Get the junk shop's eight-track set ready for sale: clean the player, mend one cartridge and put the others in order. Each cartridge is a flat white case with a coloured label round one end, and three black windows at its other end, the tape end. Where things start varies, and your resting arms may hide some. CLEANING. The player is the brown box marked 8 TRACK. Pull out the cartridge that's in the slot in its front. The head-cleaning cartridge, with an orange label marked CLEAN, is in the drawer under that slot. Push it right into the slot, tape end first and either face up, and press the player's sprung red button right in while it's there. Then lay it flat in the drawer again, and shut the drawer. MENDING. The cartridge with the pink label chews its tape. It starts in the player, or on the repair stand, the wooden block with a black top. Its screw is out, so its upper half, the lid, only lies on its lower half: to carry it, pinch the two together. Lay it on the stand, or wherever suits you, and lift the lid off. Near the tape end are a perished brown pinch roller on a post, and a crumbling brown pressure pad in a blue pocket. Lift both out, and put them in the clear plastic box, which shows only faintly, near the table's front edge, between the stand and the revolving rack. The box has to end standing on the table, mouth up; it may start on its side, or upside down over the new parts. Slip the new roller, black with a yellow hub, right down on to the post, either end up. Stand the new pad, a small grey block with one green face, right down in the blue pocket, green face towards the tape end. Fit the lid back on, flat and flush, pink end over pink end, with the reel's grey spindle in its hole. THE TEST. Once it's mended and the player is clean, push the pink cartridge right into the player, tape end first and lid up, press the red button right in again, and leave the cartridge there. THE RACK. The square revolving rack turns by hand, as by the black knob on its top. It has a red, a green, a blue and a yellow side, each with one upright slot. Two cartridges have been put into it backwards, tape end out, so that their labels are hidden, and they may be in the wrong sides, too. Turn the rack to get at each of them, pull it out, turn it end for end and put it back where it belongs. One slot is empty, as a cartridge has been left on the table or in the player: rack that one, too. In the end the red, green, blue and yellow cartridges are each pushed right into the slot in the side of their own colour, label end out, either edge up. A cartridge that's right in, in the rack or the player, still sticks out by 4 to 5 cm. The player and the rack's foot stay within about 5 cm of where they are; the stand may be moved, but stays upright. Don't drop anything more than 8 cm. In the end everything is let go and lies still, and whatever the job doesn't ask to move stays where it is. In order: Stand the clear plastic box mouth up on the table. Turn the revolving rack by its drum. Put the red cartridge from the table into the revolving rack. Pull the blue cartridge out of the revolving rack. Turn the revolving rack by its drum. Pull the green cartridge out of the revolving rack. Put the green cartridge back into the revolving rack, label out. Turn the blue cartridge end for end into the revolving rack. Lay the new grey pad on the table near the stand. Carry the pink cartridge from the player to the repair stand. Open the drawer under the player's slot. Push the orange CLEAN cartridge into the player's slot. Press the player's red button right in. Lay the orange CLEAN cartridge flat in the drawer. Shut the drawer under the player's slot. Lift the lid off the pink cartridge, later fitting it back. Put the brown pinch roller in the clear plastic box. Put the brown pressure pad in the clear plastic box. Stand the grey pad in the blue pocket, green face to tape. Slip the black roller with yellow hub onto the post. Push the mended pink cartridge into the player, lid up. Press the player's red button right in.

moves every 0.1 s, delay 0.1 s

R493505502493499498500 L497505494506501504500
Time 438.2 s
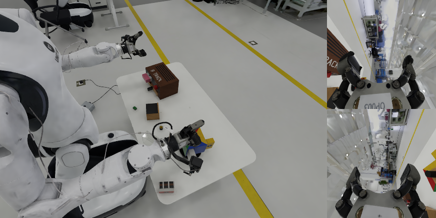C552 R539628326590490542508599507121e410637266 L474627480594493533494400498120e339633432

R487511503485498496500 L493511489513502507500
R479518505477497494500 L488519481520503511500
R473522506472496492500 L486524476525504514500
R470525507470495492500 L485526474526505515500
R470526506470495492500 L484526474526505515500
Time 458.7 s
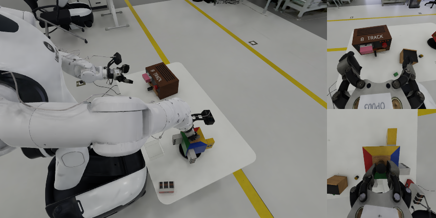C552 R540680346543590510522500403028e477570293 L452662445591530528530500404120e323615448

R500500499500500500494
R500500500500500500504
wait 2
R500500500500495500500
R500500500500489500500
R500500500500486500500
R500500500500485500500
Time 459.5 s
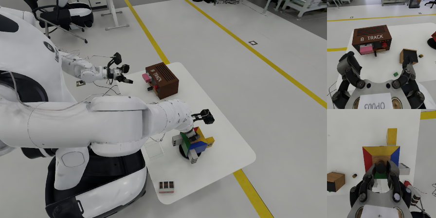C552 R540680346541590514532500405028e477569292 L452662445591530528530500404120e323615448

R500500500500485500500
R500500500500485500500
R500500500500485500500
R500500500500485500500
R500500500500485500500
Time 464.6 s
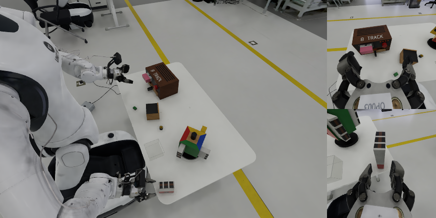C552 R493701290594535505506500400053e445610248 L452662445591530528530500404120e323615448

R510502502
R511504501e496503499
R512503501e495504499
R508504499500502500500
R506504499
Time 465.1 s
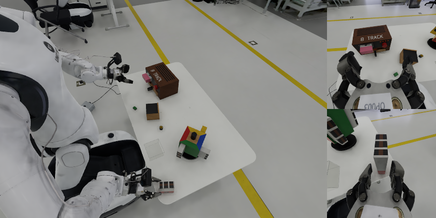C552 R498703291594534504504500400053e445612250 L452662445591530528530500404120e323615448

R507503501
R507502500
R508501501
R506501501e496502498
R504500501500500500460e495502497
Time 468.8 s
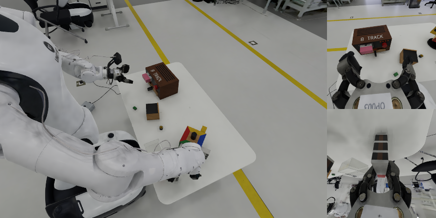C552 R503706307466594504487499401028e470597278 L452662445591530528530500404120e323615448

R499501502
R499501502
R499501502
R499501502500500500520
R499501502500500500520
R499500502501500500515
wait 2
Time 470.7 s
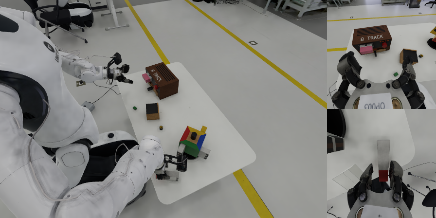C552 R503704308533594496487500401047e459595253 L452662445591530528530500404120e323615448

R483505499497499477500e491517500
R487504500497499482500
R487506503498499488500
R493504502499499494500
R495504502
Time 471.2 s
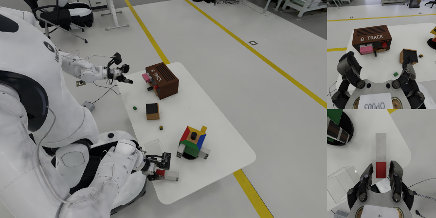C552 R499704307563577492488500401047e454603252 L452662445591530528530500404120e323615448

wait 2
R501500501
R502500500
R502500500501501500465
R501499500501501500465
R501499499500500500478
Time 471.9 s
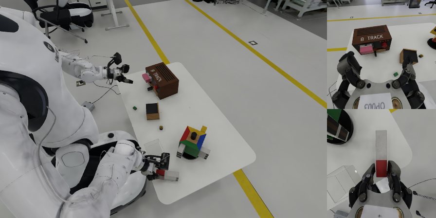C552 R499705307563577492488500401031e454604252 L452662445591530528530500404120e323615448

R500500499500500500485
R500500499500500500485
R500500499500500500485
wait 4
R496489500500501500490
R491478499500502500490
R484469510500505500490
R477466521500508501490
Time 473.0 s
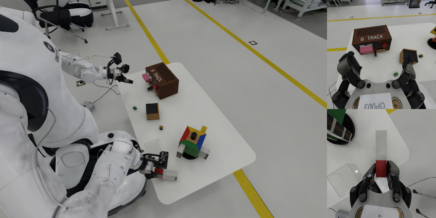C552 R496699307563577490485499401028e453602251 L452662445591530528530500404120e323615448

R480473534502506501490e516501520
R491479539501502500490
R497481539501502499490
R497489526
R498491527
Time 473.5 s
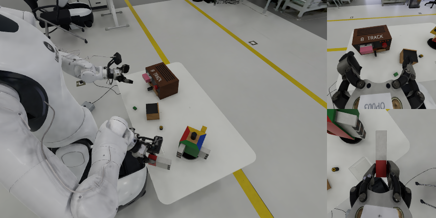C552 R489687321561578484475500403028e461602262 L452662445591530528530500404120e323615448

R498490531500502500490e537474548
R499487540501502499490e548456569
R511483528499499496490
R513484531500498496490
R504492532500502499490
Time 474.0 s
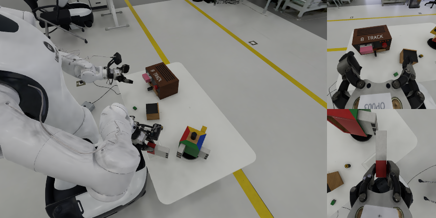C552 R487684333560578482471499404028e471594280 L452662445591530528530500404120e323615448

R504490540e511482551
R505491528
R506493528500501498490
R506496531500503499490e501489540
R507495540501502499490e499485546
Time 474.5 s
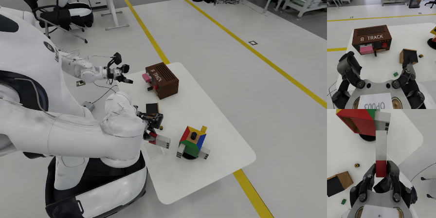C552 R489682348559578479466500406028e474589298 L452662445591530528530500404120e323615448

R507494527
R511498525500502499490
R515503528500504500490e493493534
R517503535501504499490e490491541
R522504528500503498490
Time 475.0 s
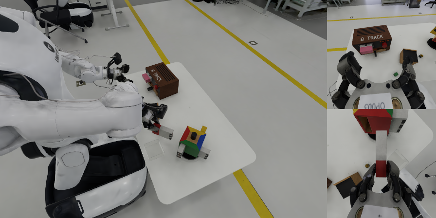C552 R494682360558578476462500408028e473585313 L452662445591530528530500404120e323615448

R522508519500504499490
R518511511500504499490e490501522
R513509509500502500490e491498522
R512504509499501499490
R510503507
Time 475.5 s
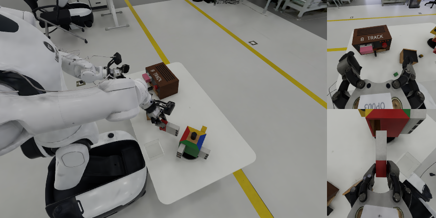C552 R503686367557578473457500410028e468585325 L452662445591530528530500404120e323615448

R506506505500501500490
R505506503500501500490
R505504503e494500511
R504504503500501499490e494499512
R507502505
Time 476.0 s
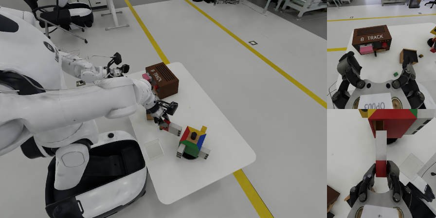C552 R507689369556578471454500411028e466587328 L452662445591530528530500404120e323615448

R505502504500501500490
R501502502
hold
hold
hold
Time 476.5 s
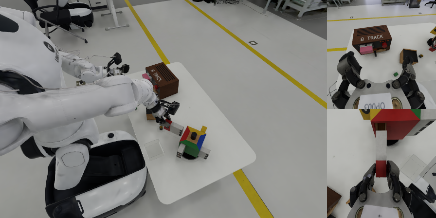C552 R508689370556577471453500412028e465587330 L452662445591530528530500404120e323615448

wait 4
R503500499500499500490
R505500498500498500490
R507499496
R508498495
R506499496
R504499497
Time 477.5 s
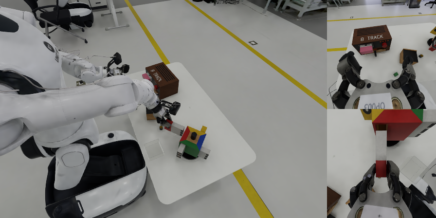C552 R510690369556578472455500411028e465587329 L452662445591530528530500404120e323615448

R502499498e499497503
R502499499e499497503
R502498501
hold
hold
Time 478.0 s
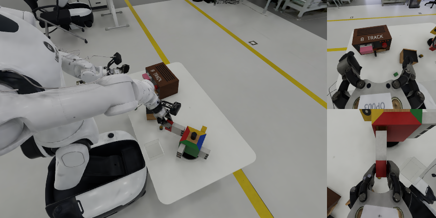C552 R510690369556577472455500411028e465586330 L452662445591530528530500404120e323615448

hold
R502499498
R503499498
R505500497
R506500496
R507500496
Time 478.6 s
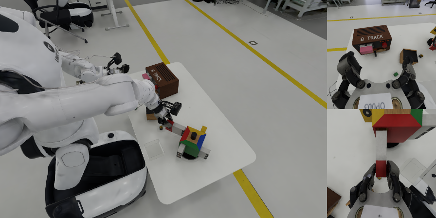C552 R512689368557577472455500411028e466586329 L452662445591530528530500404120e323615448

R506500496
R507500495e499496504
R508500495e499495504
R506498498
R505499499
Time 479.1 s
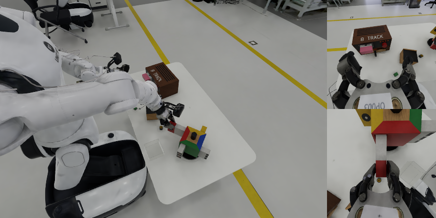C552 R514690366556578471455500411028e466585330 L452662445591530528530500404120e323615448

R507499498
R507499497
R507500496
R508500495
R507500496
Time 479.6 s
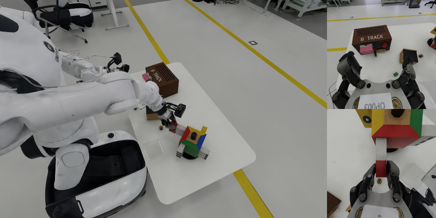C552 R517690366556578472455500411028e466584329 L452662445591530528530500404120e323615448

R507500496e498497504
R508500495e498497504
R508498496
R506499497
R507500497
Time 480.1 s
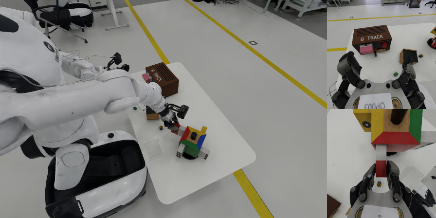C552 R520690364557577472455500411028e466584330 L452662445591530528530500404120e323615448

R508500496
R508500495
R508500495
R500500500
R500500500
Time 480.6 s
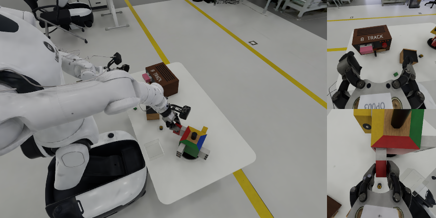C552 R522690363556578472455500411028e466584329 L452662445591530528530500404120e323615448

hold
hold
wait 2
R500500501500501501490
R500500501500502500490
R503500500
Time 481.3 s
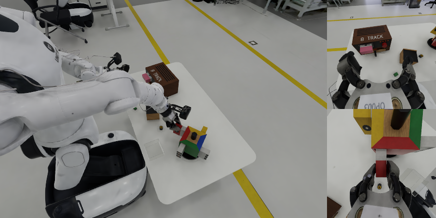C552 R522690363556577471454500411028e466584329 L452662445591530528530500404120e323615448

R505500498
R507500497500502500490
R509500496
R508500496
R507500496e499498503
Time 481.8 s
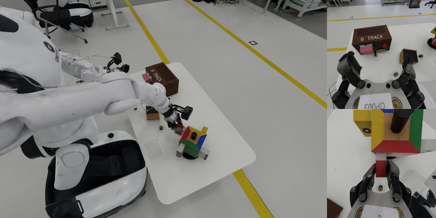C552 R525690362556577470453500412028e466585330 L452662445591530528530500404120e323615448

R506499496e498497504
R505498497
R504499498
R505499498
R505499497
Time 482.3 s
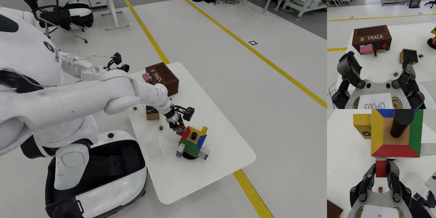C552 R527690361556577470453500412028e465585330 L452662445591530528530500404120e323615448

R504499498
R503499498
R503499498
R502499499
R502499499
R502499499
R502499499
hold
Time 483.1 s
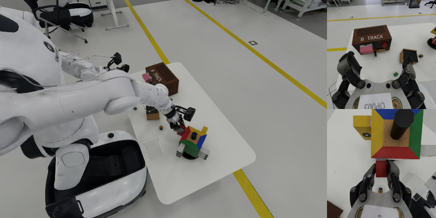C552 R528690361556577470452500412028e465585330 L452662445591530528530500404120e323615448

hold
hold
R500500499500500500520
R500500499500500500520
R500500500500500500515
hold
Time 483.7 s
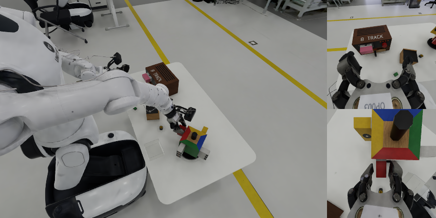C552 R528690360556577470452500412046e465585330 L452662445591530528530500404120e323615448

hold
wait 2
R493491503
R488481507
R489475501501491503500
R491475491501482506500
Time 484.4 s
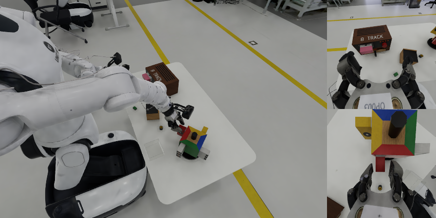C552 R524686362556578471455499411047e467579328 L452662445591530528530500404120e323615448

R495478475501477508500
R499481468501474507500
R499484461501473506500
R497486460501473505500
R496488460501473503500
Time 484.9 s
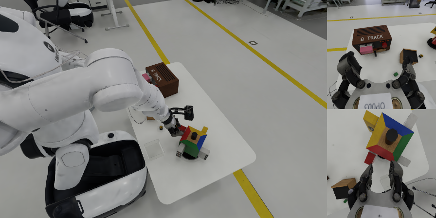C552 R521678350553585500501499400047e473557311 L452662445591530528530500404120e323615448

R496491461502472502500
R497496463502472501500
R498499465502473499500
R499505472502473498500
R500509476503473496500
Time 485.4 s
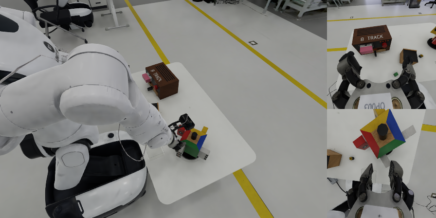C552 R519675334544584531554503416047e473548297 L452662445591530528530500404120e323615448

R502515484504474494500e506520486
R502520489504476494500e508528489
R502519496503481496500
R503517498502486497500
R502510501501493498500
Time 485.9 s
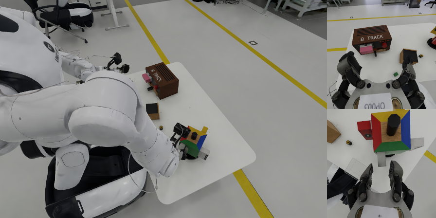C552 R520682330533578554585501447047e475557292 L452662445591530528530500404120e323615448

R500505498
hold
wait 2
R502505505
R504510508
R504511508
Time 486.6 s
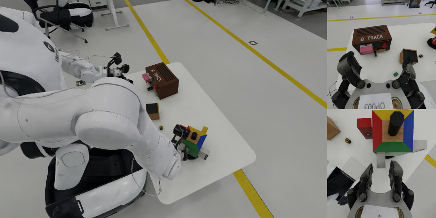C552 R521685331532577555586500450047e476561293 L452662445591530528530500404120e323615448

R501507505
R501506505500501500500
R502506505
R501507505
R502507505
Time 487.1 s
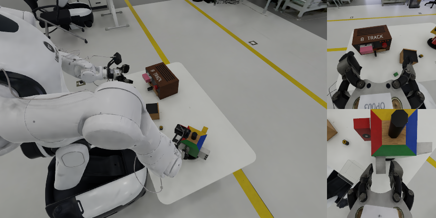C552 R523688333533577555586500449047e477564295 L452662445591530528530500404120e323615448

R502507505
R500504504
R499502502500500500465
R499501501501500500465
R499500501501500500477
